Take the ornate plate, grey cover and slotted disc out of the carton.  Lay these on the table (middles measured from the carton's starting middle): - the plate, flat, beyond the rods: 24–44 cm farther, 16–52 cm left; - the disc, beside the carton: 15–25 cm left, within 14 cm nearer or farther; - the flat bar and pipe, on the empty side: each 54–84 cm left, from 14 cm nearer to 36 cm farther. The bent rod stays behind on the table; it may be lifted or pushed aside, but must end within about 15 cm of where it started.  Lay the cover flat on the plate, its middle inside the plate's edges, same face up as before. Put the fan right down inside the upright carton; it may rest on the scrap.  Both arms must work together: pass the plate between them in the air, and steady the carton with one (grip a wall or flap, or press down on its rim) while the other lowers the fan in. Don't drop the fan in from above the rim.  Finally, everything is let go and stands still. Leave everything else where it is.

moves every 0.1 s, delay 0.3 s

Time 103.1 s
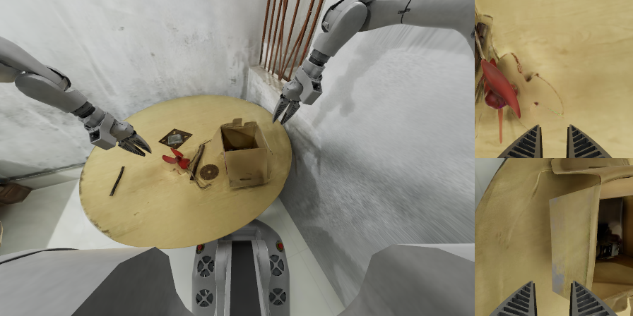C550 R547589384475596509404476490036e605509312 L396616360525595517410529468026e390495282 E500550

L514503510503498492500e505503509
L504503504501499497500
L501497505
L501496504
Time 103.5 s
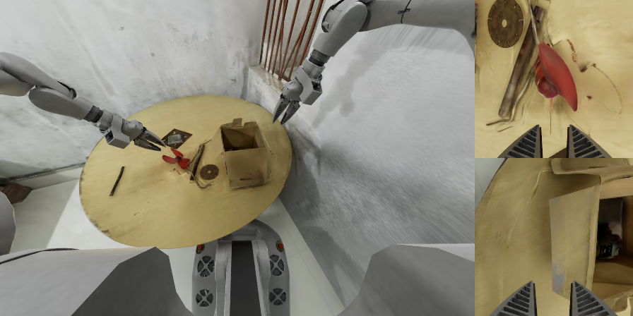C550 R547589384475596509404476490036e605509312 L408617368543587526420550467026e390499285 E500550

L499499502
hold
hold
hold
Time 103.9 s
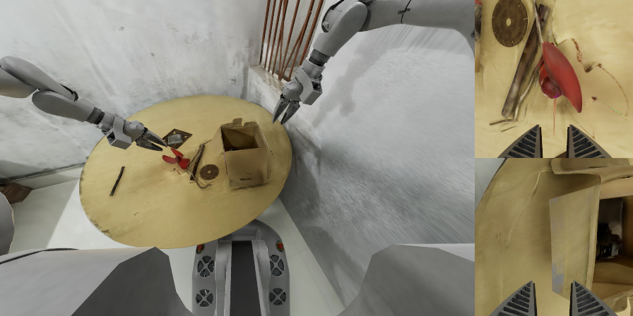C550 R547589384475596509404476490036e605509312 L409618369544586527421551467026e391499286 E500550

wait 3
R494501500499500500500 L502503502501500500500
R487503501 L503507504502501501500
R473508502498501499500 L508517508504503502500
R462512503497502499500 L511525511506504502500
R465522504 L513527509504503501500
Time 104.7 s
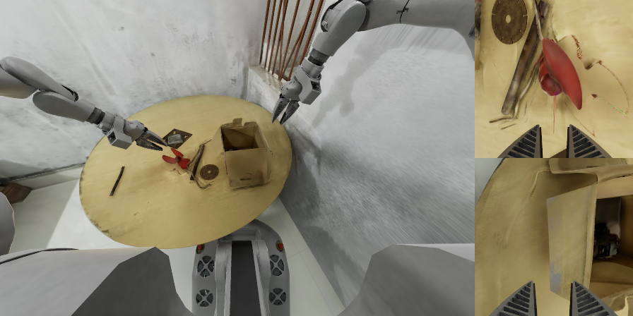C550 R546589384474596508404475490036e603509313 L409618370544585528420551468026e391500287 E500550

R475531503 L512526507
R485531502 L511522505
R489528500e492518505 L509518504
R492523500e494516504 L506512503
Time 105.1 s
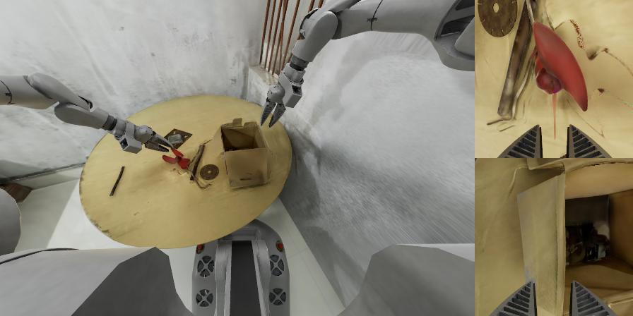C550 R534595385475597506403476492036e597511317 L412627375543585532418551474026e392503288 E500550

R495520499 L504507502
R496513500 L503503501
R496508500
R497503501
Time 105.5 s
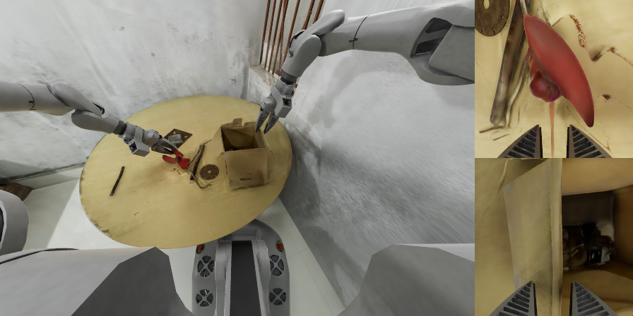C550 R530605385476597506403476492036e595516318 L415633377543585531418551474026e394505292 E500550

R498501501
hold
hold
hold
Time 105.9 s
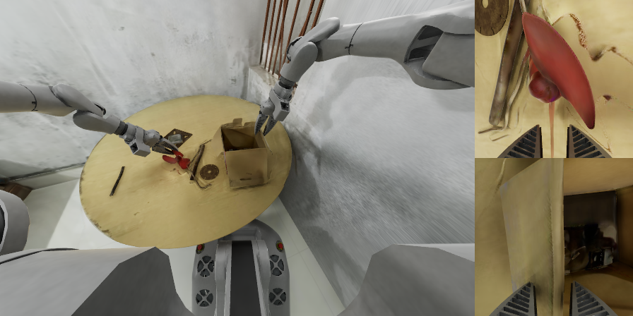C550 R529608385476597506403476492036e594518318 L416633377543585531418551474026e394506293 E500550

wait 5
R500500500499500500464 L500500500500500500473
R500500500499500500464 L500500500500500500473
R499500497499499500484 L499500500500500500491
R500500497499499500493
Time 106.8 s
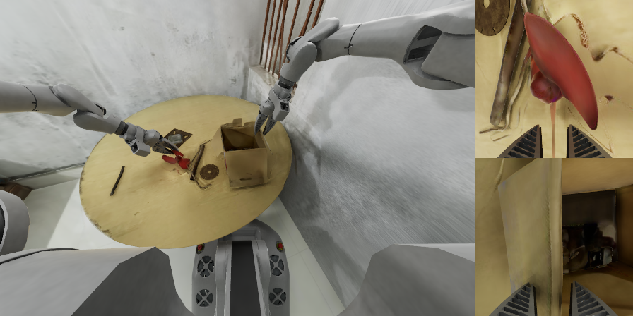C550 R529608386475597506403476492026e594518319 L416633377543585531418551474017e394506293 E500550

R500500497499499500493
R500500497500500500493
R500500497
R500500497
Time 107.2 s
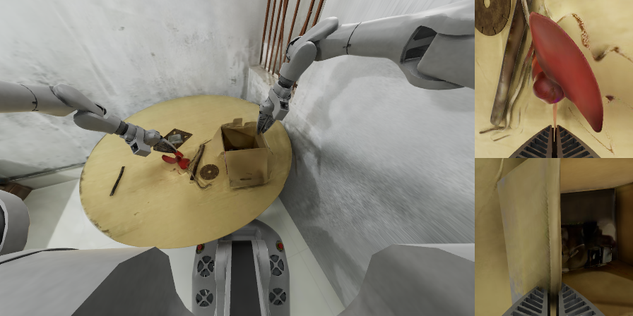C550 R529607386475597506403476492007e593518319 L416633377543585531418551474001e394506293 E500550

R500501497
R500501497
R500500497
R500500497
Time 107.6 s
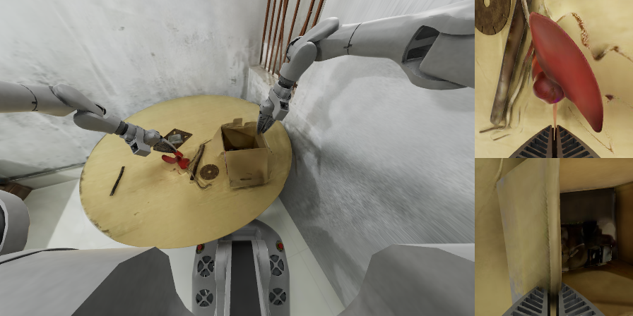C550 R529607386475597506403476493007e594518319 L416633377543585532418551474001e394506293 E500550

R500500497
R500501498
R500501498
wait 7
L499499500
L497499500
L491496502
L486494503
L490478503
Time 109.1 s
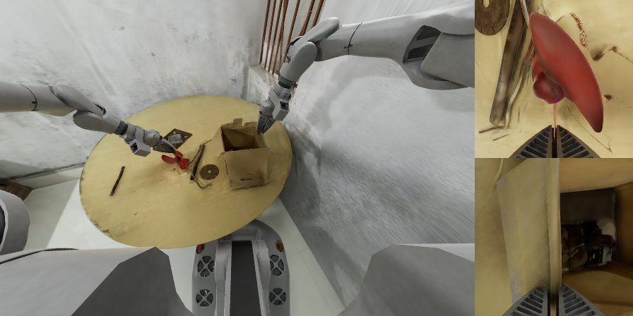C550 R529607386475597506403476492007e594518319 L415633377543585531418551474001e394506293 E500550

L496462502
L510450504500499502499
L525446503500498503499
L537443504500498503499
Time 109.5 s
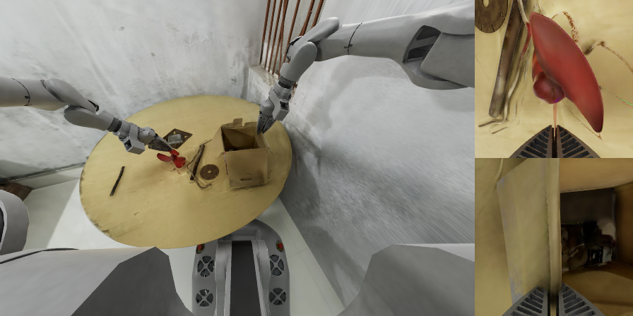C550 R529607386475597506403476492007e594518319 L411628377543585531418551474001e394504293 E500550

L541443505500498503499
L542443507500498503499
L541444506500498504499
L544450506499497505499e509475494
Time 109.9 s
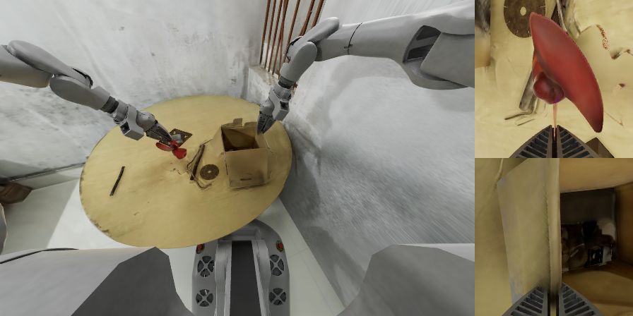C550 R529607386475597506403476492007e594518319 L420609377537588529416545470001e392493285 E500550

L548454506499497505499e513476499
L554466503499497504499
L558474503499498504499
L562485504498498504499
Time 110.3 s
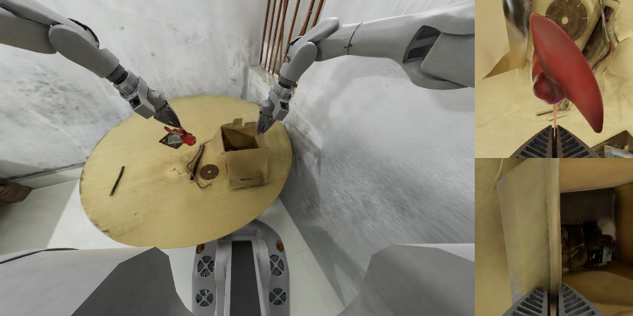C550 R529607386475597506403476492007e594518319 L437589379531591528415540465001e396482282 E500550

L562494504498498505499
L562502502497498505499
L563504501497498505499e539493526
L563505501498497505499e540498526
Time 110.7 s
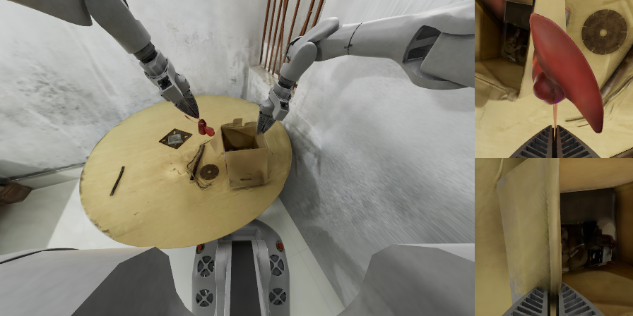C550 R529607386475597506403476492007e594518319 L460580381525593527414535462001e406473287 E500550

L562508499497497504499
L557508499497498504499
L552505501498498504499
L536504500498498503499
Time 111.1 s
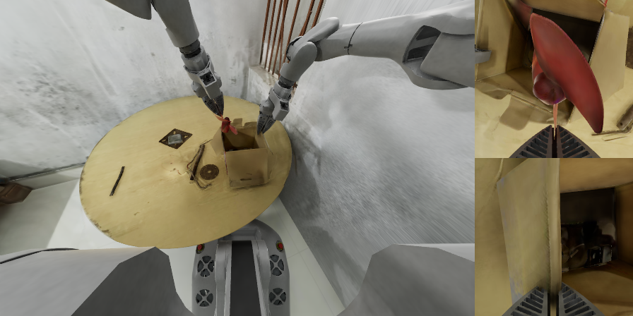C550 R529607386475597506403476492007e594518319 L489580383518595525414528458001e424469298 E500550

L523503500
L511502500
L505501499
hold
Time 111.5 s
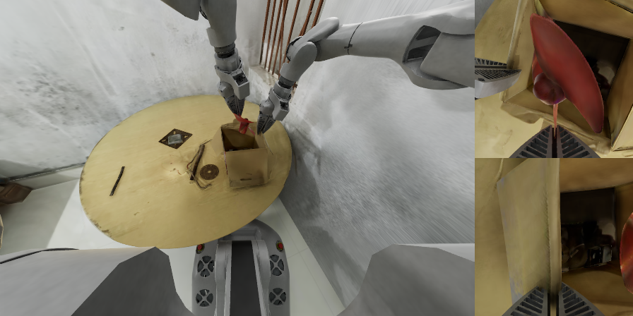C550 R529607386475597506403476492007e594518319 L503581384514596524413524456001e437469303 E500550

hold
hold
hold
hold
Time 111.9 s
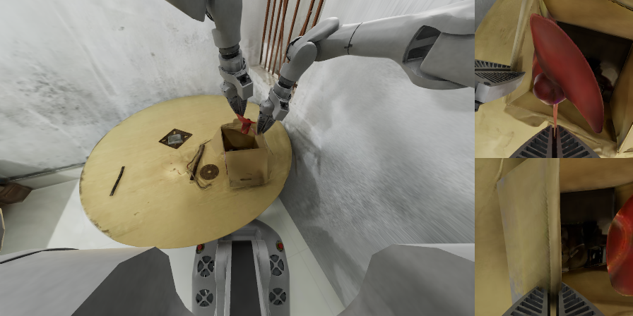C550 R529607386475597506403476492007e594518319 L505581384514596523413523456001e440470304 E500550

hold
L500505499
L500510499
L500524499
L498536500
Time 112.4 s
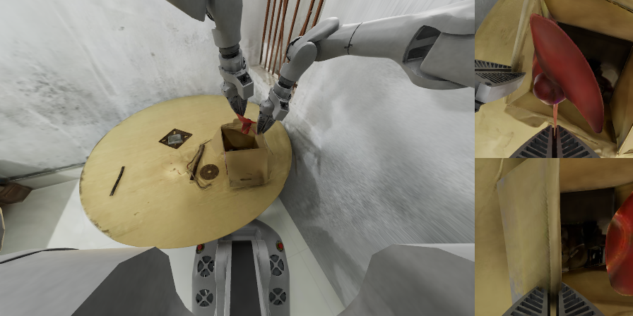C550 R529607386475597506403476492007e594518319 L505581384514596523414524455001e440470304 E500550

L498545499
L499549499
L499551498
L500551497e500528516
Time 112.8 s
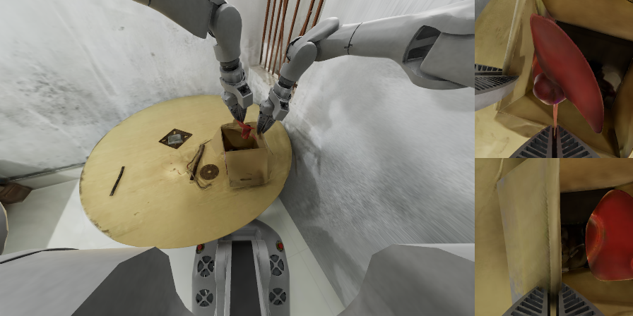C550 R529607386475597506403476492007e594518319 L506593384515596523414524455001e440475308 E500550

L500550497e500530516
L500550497
L499540498
L499529499
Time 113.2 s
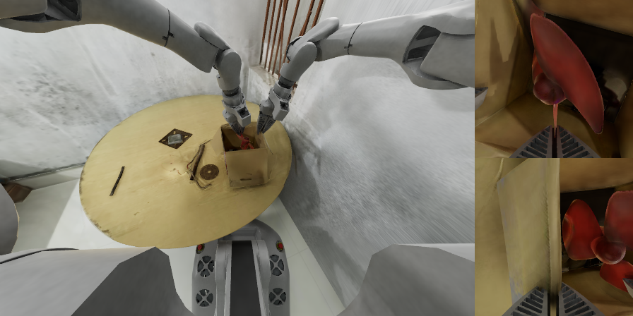C550 R529607386475597506403476492007e594518319 L506612384514596524414524455001e442483313 E500550

L499519500
L499515501
L499509502
L498506501
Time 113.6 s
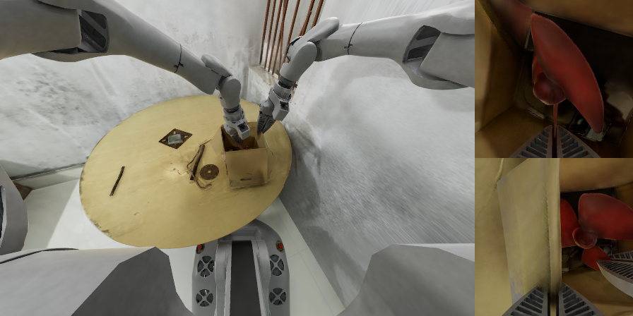C550 R529607386475597506403476492007e594518319 L506624383514596523414524455001e443490316 E500550

L498503502501500500523
L498503501500500501523
L499502500500500501517
hold
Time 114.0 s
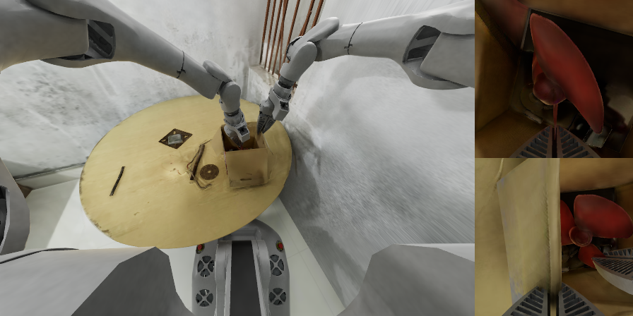C550 R529607386475597506403476492007e594518319 L506627384514596523414524455006e443492317 E500550

Le496502500
Le496502500
L498501500
hold
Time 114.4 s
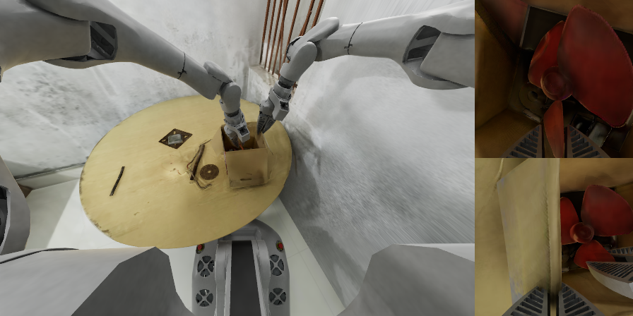C550 R529607386475597506403476492007e594518319 L506627384514596523414523454022e444493318 E500550

hold
hold
hold
hold
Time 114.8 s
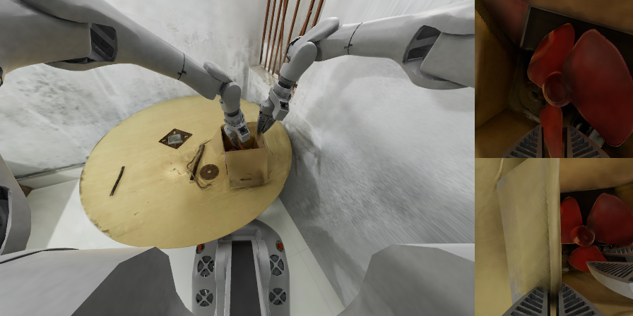C550 R529607386475597506403476492007e594518319 L506627384514596523414523454022e443493318 E500550

hold
hold
L500498498
L499495497500501500500
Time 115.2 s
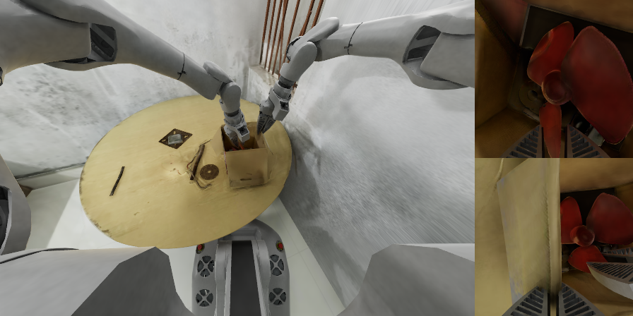C550 R529607386475597506403476492007e594518319 L505627384514596523414523454022e443493318 E500550

L498487497
L497481497
L497473496
L498467494
R500500499499499500527 L500452497
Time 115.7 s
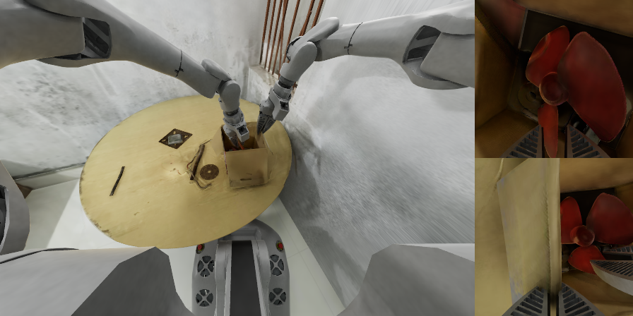C550 R529607386475597506403476492007e594518319 L504625383513596523414523455022e441491317 E500550

R500500499499499500527 L501440499
R500500500500500500522 L494437501500502500500e480476482
L486439500500504501500e477480482
R501494502 L463463499499509503500
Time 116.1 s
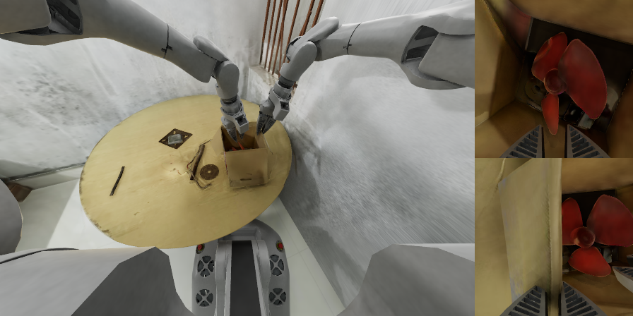C550 R529608385476597505403476491030e593518319 L503607381513597523414522455022e436482311 E500550

R502489503 L446483499499515505500
R506477502 L436497497498516507500
R509467500 L437499496497516507500
R510459499 L439509495497516506500
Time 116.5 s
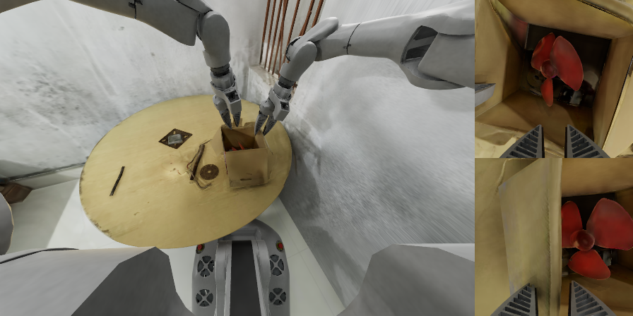C550 R529607384475597505403476491033e593518319 L494592379512597520408518464022e429477306 E500550

R511455498 L441518495498515506500
R509464497 L450533493497513505508
R506474498 L458542493497511504508
R503486499 L465546492497508503509
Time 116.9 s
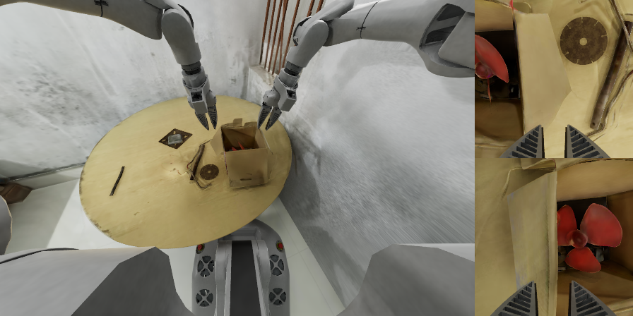C550 R532595383475597504403476492033e595512318 L468594377505599515401507487022e420479304 E500550

R502493501 L470545492498507503506
R501498501 L480532494498505502505
R501498501 L489521494498503500500e493516503
R501498501 L495509498e494510501
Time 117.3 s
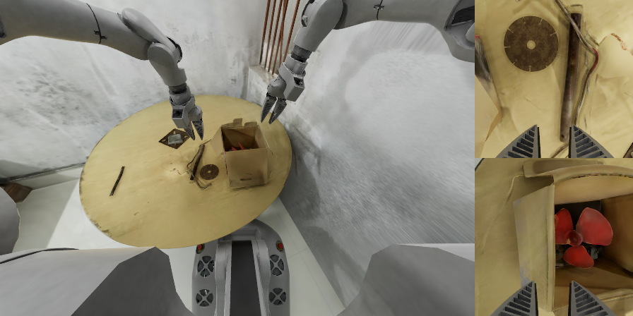C550 R533587382475597505403476491033e597507316 L450612375500599512400500503032e415487305 E500550

R501498501 L498505497
R501498501
R501498501
R501498502
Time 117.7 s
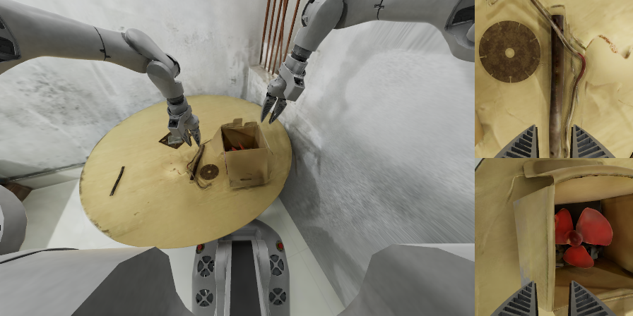C550 R533587382475597505403476491033e597507316 L447618374500599510400499506034e413492306 E500550

R501499502
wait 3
L500505497499500500500
L499510494
L498523485496501501500
L497534478494501501500
L496542475493501501500
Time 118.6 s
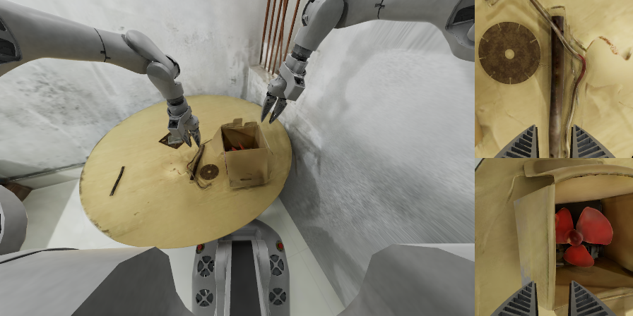C550 R534586382475597505403476492033e597507316 L447619373500600510400500506034e413493307 E500550

L496544476494500501500
L497537484496500500500
L499528492
L500520498
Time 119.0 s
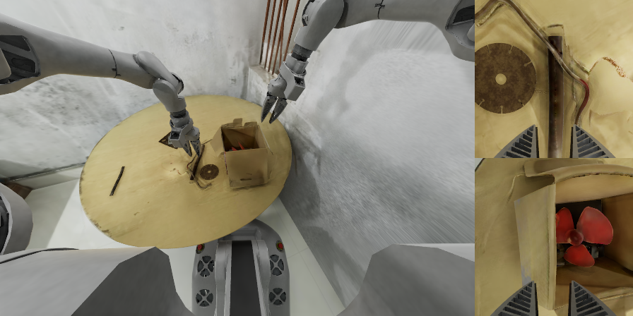C550 R534586382476597505403476492033e597507316 L446634364499600502400499508034e413499309 E500550

L501516500
L500511501
L500507502
L501503502
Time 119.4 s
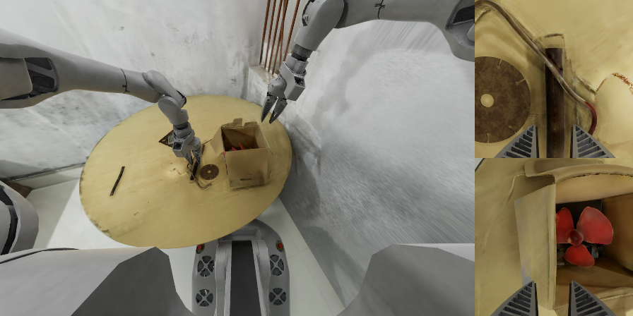C550 R534586382476597505403476492033e597507316 L445642362500600500400500508034e414504311 E500550

L501501502
L501500502
L501500502
L501500502
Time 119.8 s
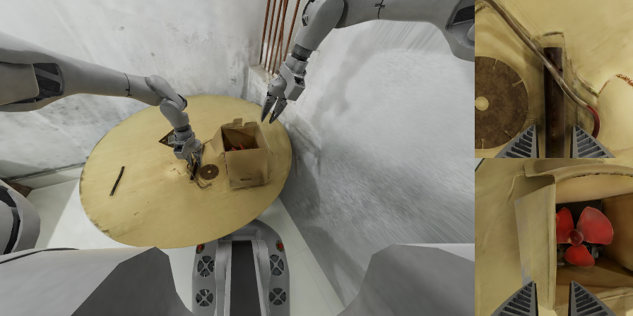C550 R534586382476597505403476492033e597507316 L445644362500600500400500508034e414505311 E500550

L501500502
L501500502
L501500502
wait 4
L500499500500500500466
L500499500500500500466
L500500500500500500481
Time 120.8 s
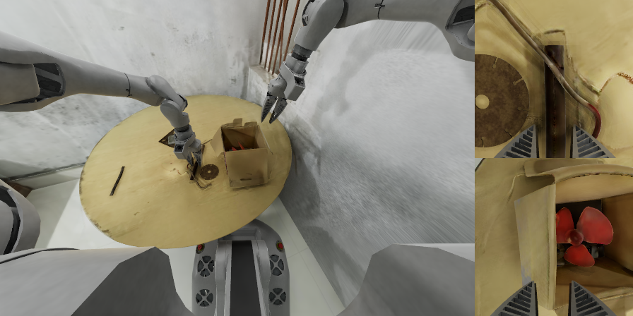C550 R534586382476597505403476492033e597507316 L445645362500600500400500508034e414505311 E500550

L500500500500500500481
L500499500500500500481
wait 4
L500498500502500500490
L500496500503500500490
L500492503508500500490
L500489505512500500490
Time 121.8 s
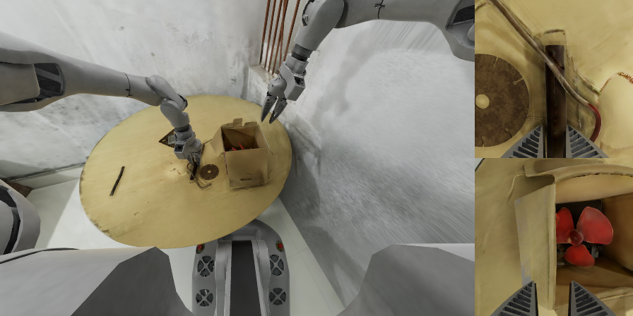C550 R534586382476597505403476492033e597507316 L446644362500600500400500508019e414505311 E500550

L503491513509499499490
L504494521505499499490
L505491527503500500490
L506488527
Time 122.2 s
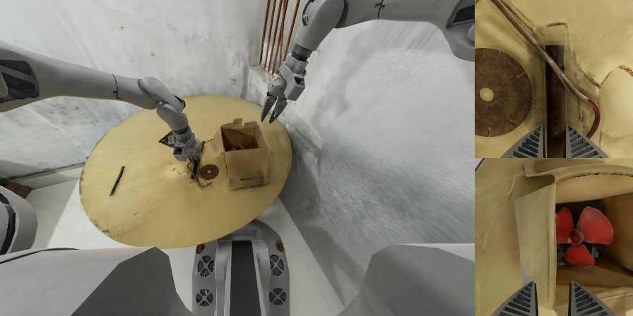C550 R534586382476597505403476492033e597507316 L446642364500599511400499508019e408503307 E500550

L502471516497500500490
L497456505493500501490e514483504
L472464492494498503490
L452483479495495504490
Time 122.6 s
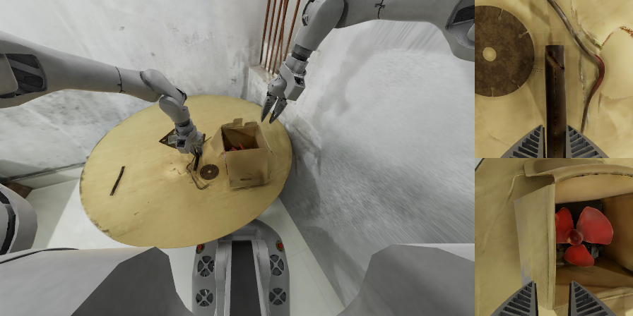C550 R534586382476597505403476492033e597507316 L448637374500599515400499507019e411501308 E500550

L441496470496493504490
L442498469498494503490
L440500468498494504490
L440501468497494504490
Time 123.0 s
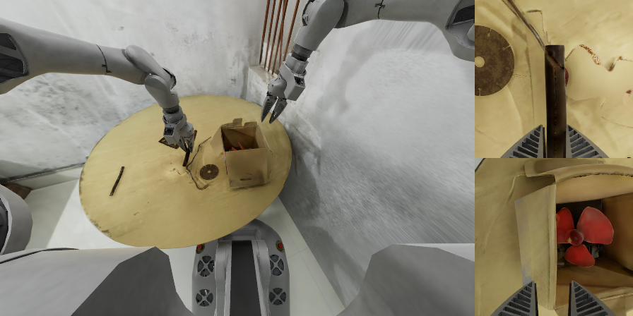C550 R534586382476597505403476492033e597507316 L435626370496600507400496502019e409497305 E500550

L440501469498494504490e470510469
L440501468498494504490e471511467
L441503466497493503490
L441503467497493503490
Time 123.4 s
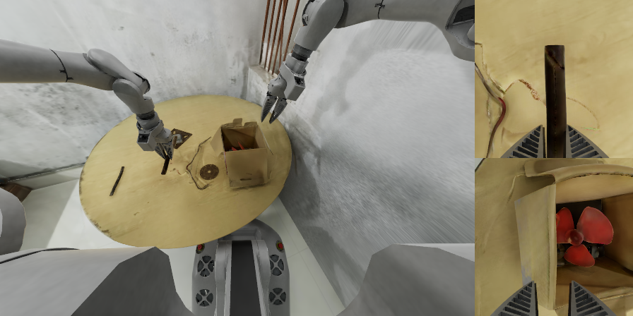C550 R534586382476597505403476492033e597507316 L409626356489599503401489493019e396498292 E500550

L440504470498494504490
L442507471498494504490
L449517475498496502490
L454526480498497501490
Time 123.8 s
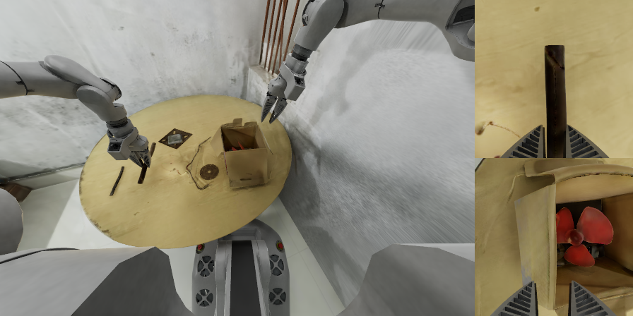C550 R534586382476597505403476492033e597507316 L389627345485599499402485485019e388501282 E500550

L467530485
L477531489
L489523493
L496516497
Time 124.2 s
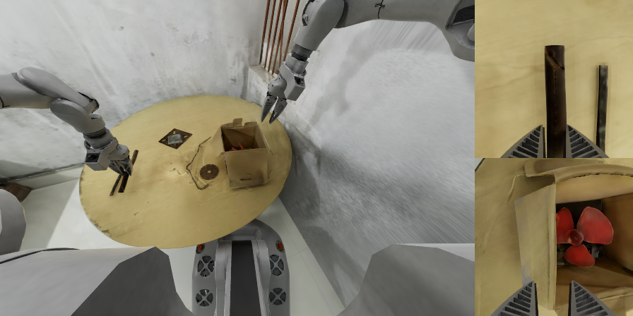C550 R534586382476597505403476492034e597507316 L367636337482598497404481480019e385506277 E500550

L499509499e504494507
L499506499e505492507
L499496509502501500515
L500500500500500500515 B500500500
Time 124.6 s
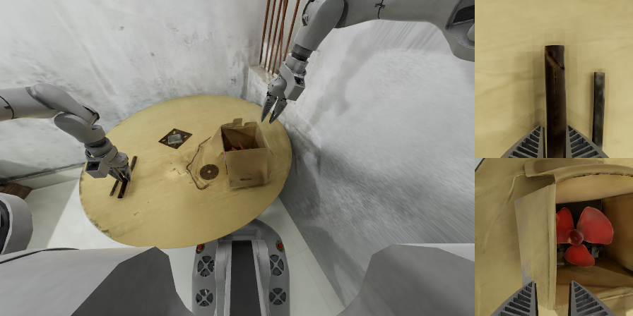C550 R534586382476597505403476492034e597507316 L365643334482598495404482480019e385508279 E500550

L500500500500500500514
L500501498
hold
hold
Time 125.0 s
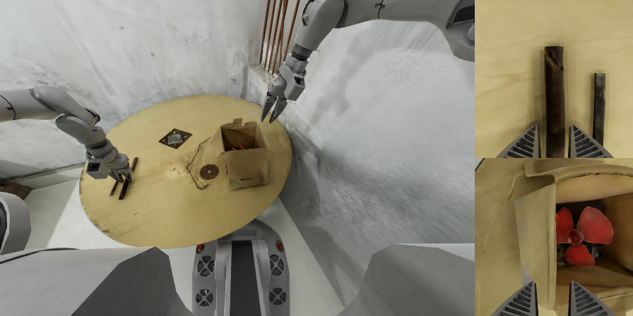C550 R534586382476597505403476492034e597507316 L365643335482598496404482480031e386508280 E500550

hold
L499494498
L500487499
L505469500
L511456502
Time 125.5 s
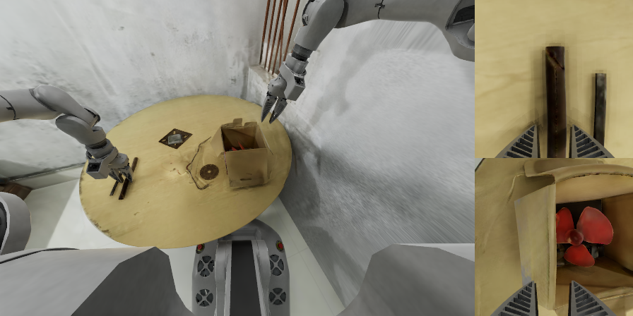C550 R534586382476597505403476492034e597507316 L364643335482598496404482480031e386507279 E500550

L514450504
L516450505e502476491
L513463504e504477496
L508469511
